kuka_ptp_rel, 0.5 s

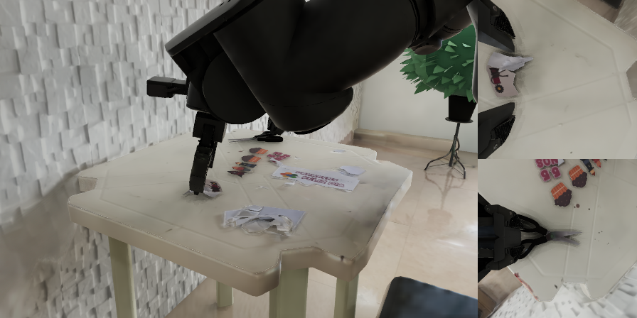R joints -42 -50 43 -110 -29 74 35, 478 -217 25, 25 33 -91, 80 -60 0, 0. L joints -47 44 -61 -103 133 12 86, 452 177 2, 19 9 -98, 45 -89 1, 82. Camera 40 716 305, 48 -81 -34, -86 -51 0

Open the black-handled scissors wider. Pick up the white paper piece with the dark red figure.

R: PTP_REL {A1 -0.21, A2 0.53, A3 0.94, A4 1.10, A5 0.65, A6 -0.84, A7 0.24}
R: GRIP(29.4)
L: PTP_REL {A1 -4.03, A2 1.71, A3 -5.43, A4 -1.41, A5 2.54, A6 -3.62, A7 -1.41}
L: GRIP(54.5)
